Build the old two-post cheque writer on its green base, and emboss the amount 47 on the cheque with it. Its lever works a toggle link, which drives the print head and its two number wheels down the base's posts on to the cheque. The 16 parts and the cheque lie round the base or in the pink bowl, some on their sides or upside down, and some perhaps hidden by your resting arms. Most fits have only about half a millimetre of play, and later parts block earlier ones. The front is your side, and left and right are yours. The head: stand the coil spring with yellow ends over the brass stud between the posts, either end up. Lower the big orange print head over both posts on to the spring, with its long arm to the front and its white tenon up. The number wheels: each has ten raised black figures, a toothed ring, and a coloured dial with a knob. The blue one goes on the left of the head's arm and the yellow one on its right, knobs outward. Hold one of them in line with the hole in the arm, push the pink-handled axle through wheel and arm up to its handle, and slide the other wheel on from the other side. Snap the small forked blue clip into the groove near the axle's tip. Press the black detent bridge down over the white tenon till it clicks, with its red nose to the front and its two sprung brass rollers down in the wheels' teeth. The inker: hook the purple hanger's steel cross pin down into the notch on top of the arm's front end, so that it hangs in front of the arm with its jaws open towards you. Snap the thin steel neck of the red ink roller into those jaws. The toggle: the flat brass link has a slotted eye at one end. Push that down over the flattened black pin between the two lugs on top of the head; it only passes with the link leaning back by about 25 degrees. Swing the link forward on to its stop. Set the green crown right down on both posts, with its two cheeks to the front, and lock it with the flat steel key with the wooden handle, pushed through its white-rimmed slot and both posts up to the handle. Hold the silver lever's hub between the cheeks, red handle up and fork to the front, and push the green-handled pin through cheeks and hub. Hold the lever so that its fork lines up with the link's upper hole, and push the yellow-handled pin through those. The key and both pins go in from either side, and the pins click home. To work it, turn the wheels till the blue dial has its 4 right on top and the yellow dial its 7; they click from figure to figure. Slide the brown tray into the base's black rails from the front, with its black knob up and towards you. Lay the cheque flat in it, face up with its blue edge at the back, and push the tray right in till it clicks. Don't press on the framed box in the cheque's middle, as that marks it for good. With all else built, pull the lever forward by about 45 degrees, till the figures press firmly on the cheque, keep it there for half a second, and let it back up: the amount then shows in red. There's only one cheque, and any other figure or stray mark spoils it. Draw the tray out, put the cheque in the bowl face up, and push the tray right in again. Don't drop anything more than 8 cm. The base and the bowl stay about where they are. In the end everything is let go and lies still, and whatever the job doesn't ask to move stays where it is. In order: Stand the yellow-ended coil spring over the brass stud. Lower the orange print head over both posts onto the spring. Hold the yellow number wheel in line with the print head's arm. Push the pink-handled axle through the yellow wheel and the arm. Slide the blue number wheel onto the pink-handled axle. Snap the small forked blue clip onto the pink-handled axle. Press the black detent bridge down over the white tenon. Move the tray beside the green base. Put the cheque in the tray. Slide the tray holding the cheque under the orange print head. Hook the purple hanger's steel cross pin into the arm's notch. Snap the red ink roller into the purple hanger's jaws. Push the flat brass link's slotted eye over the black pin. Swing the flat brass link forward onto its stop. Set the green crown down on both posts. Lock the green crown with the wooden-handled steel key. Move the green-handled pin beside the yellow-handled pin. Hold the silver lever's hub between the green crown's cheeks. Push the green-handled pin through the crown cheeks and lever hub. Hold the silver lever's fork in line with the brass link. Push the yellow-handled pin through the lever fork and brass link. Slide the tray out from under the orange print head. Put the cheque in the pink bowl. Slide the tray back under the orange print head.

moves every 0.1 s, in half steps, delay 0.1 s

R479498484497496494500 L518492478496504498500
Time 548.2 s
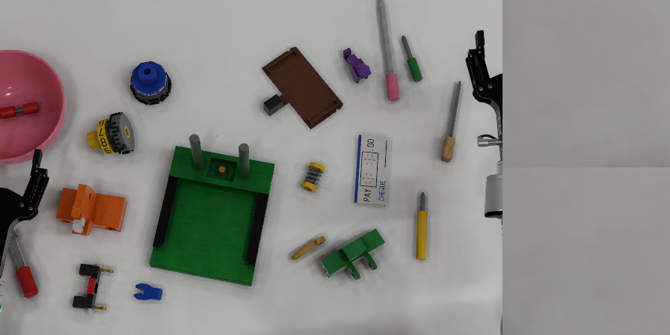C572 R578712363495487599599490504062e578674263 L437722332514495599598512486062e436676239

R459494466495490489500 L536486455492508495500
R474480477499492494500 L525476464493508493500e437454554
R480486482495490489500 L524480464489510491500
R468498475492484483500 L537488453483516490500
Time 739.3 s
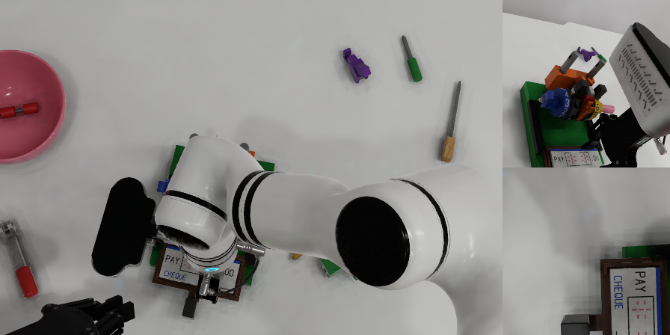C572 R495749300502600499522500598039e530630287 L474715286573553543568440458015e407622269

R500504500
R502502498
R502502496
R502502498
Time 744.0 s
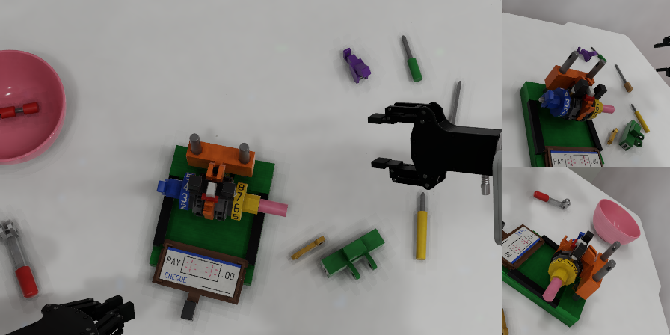C572 R540715332422555528488442580046e588621295 L474715286573553543568440458015e407622269

R512496505
R504498500
hold
hold
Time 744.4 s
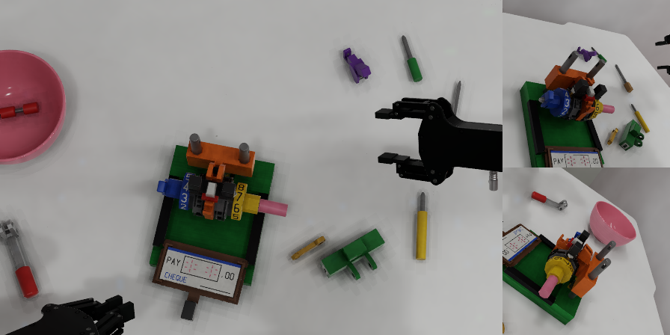C572 R541715333421554529489441580046e589623295 L474715286573553543568440458015e408622269

hold
L514526501497498514505
L528554505491496527505
L528540503490496519500
L520532502488496523500
L518538502487494533500
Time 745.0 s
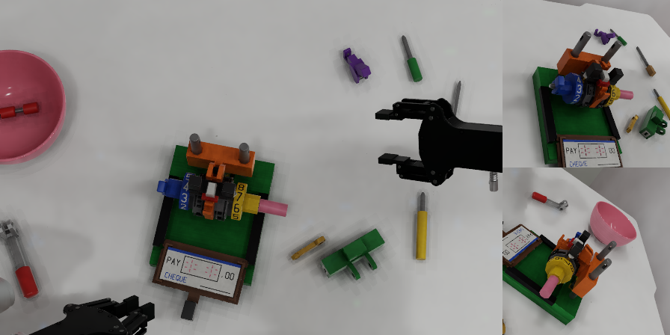C572 R541715332420554528489441580046e589623295 L477723287562566542578450463020e413622273

L524530500487494533500
L518528496485494533500
L516526500485496535500
L516524502487496535500
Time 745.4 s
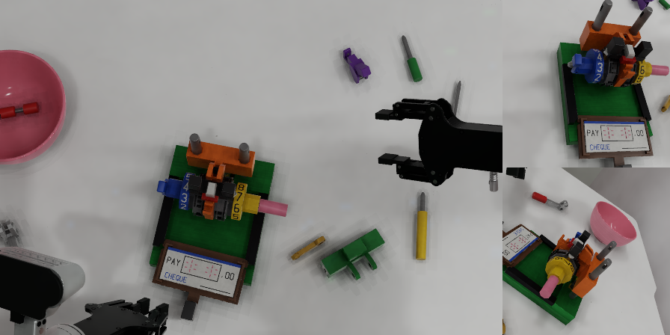C572 R541715332420554528489441580046e589623295 L480730288542583538590468471020e430618283

L522530500487498535500
L524538498484498537500
L526540502489498529500
L524538502494500520500
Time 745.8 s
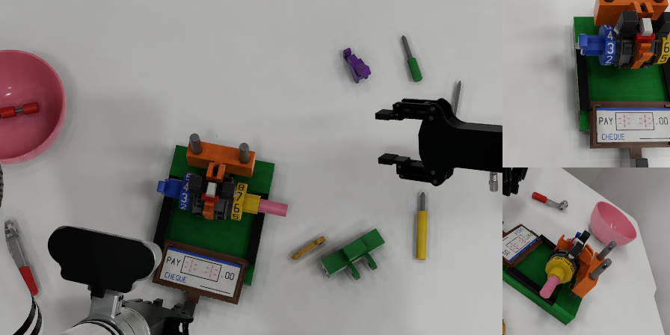C572 R541715332420554528489441580046e589623295 L483737289518594530597489477020e459612288

L516534500495500514500
L514526499495500512500
L510520501495500510500
L508512501
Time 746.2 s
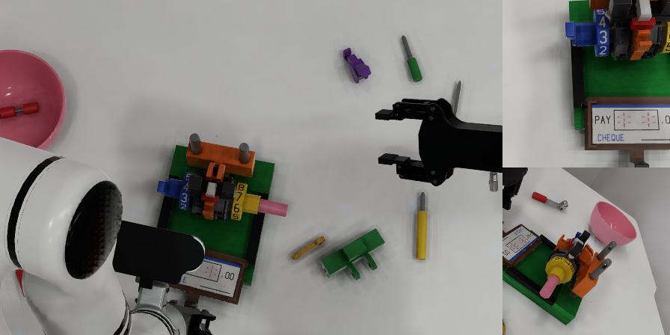C572 R541715332420554528489441580046e589623295 L486743289508596526598498478020e475613284

L504510502
L500512502
L500514502
L500516500
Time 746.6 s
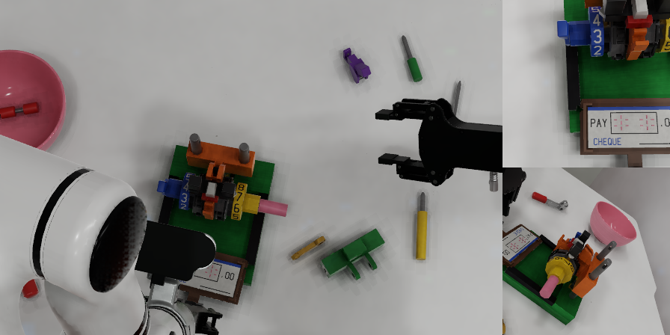C572 R541715332420554528489441580046e589623295 L487745290507596526598499478020e478614283

L500516502
L500510500
L500504498
hold
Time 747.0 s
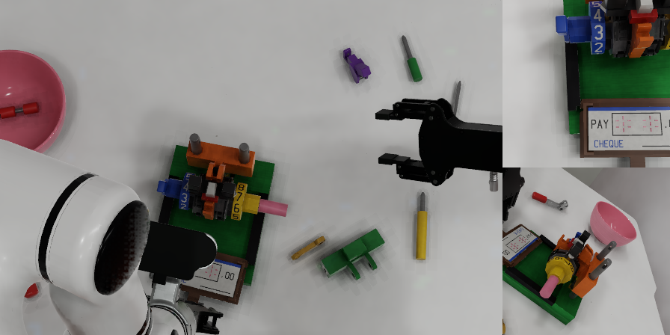C572 R541715332420554528489441580046e589623295 L487748290507596526597499478020e478616283

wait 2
L500506502
L500512502
L500512502
L500506498500500502495
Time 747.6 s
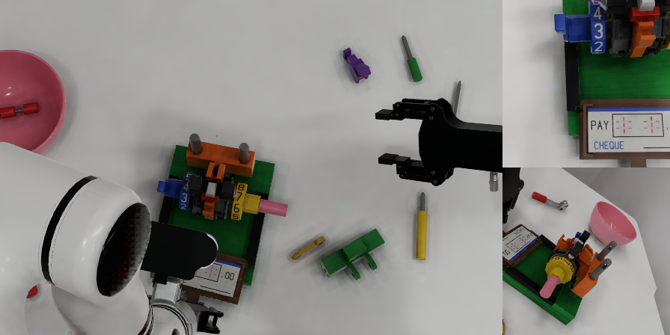C572 R541715332420554528489441580046e589623295 L488749290507596526597499478020e479617283

L498500500500500502495
L498500500500500500495
L500500502500500500495
L500500502500500500495
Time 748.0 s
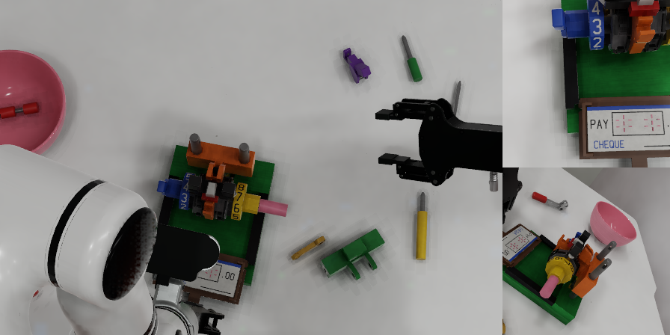C572 R541715332420554528489441580046e589623295 L488750290506597525597500478014e479618283

L500498502500500500495
L500498502500500500495
L500498502500500500495
L500500502502500500508
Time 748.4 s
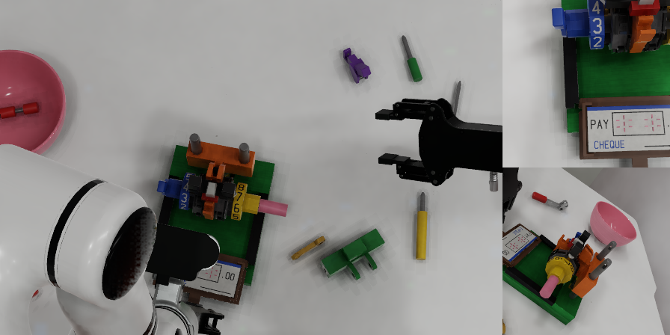C572 R541715332420554528489441580046e589623295 L488750290506597525598499478014e479618283

L498500502
L498498502
L500498502
hold
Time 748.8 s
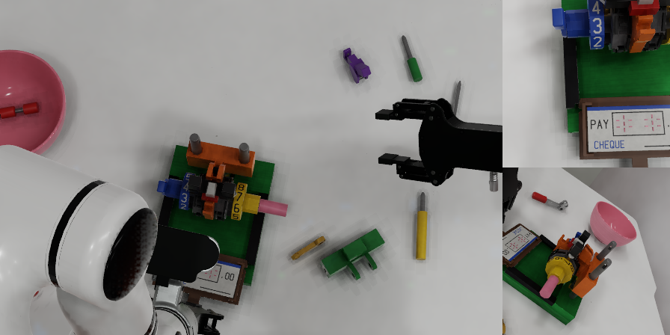C572 R541715332420554528489441580046e589623295 L487750290506597525597500477014e479618283

hold
L501500508
L503500514
L502498516
L500500500500500500500
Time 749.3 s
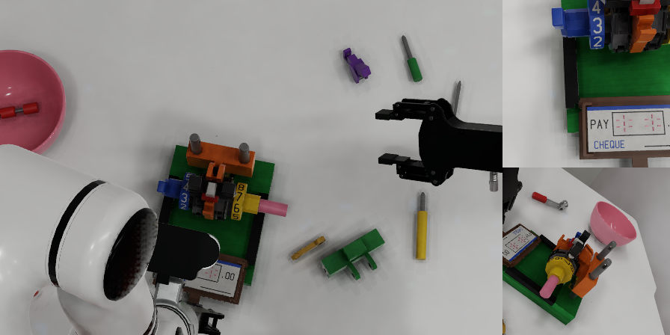C572 R541715332420554528489441580046e589623295 L488750290506597524597500478014e479617283

hold
hold
hold
hold
